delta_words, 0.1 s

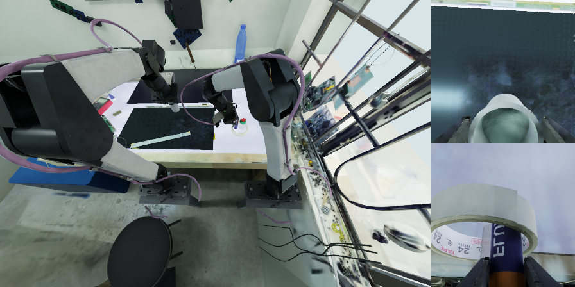R 87 491 414, 50 86 7, -15 1 99, 21. L -211 383 449, -1 91 41, 100 0 2, 43. Camera 546, -3 87 50, 100 3 0

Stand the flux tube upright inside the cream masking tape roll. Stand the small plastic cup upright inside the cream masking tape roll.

R left 2 away 3 cw 1 close 3 L right 0 tipaway 0 close 3
